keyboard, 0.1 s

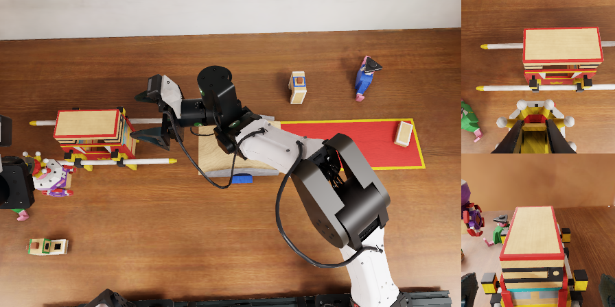R -188 602 318, -99 11 -1, -1 4 100, 86. L -334 502 177, -4 76 65, 100 3 3, 16. Camera 793, 0 93 36, 100 0 0

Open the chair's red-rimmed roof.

R> f1 s1 x1 L> x16
